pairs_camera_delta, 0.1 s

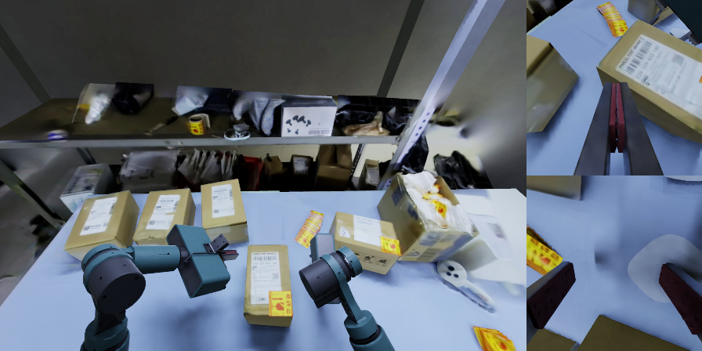R 152 278 640, -1 44 90, -2 90 -44, 66. L -78 199 542, 59 25 77, 57 55 -61, 0. Base. Camera 665, 0 -74 -68

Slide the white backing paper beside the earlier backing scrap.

R: position x=+1 y=+7 z=-8 grip=+1 | L: position x=+0 y=+0 z=+0 rotation rx=+0.0 ry=+0.0 rz=+0.0 | base forward=+0 left=+0 turn_left=+0.0
